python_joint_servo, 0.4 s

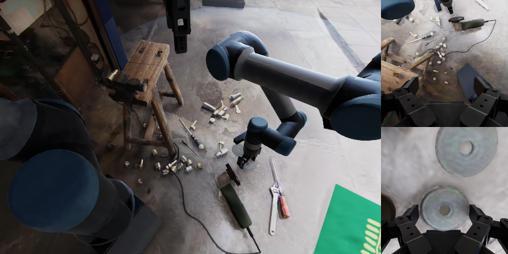R joints -208 10 133 -222 -84 12, 81 -189 -405, -21 2 -98, 20 -98 -6, 77. L joints -204 -116 115 -88 -91 19, 179 125 305, -2 0 -100, -99 16 2, 85. Camera -154 228 506, 51 -20 -83, -37 -93 0
right.servo_j([-3.639, 0.168, 2.320, -3.868, -1.469, 0.203])
right.gripper.move(0.077)
left.servo_j([-3.563, -2.032, 2.013, -1.544, -1.586, 0.323])
left.gripper.move(0.085)

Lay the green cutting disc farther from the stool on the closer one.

right.servo_j([-3.670, 0.153, 2.317, -3.945, -1.523, 0.179])
right.gripper.move(0.066)
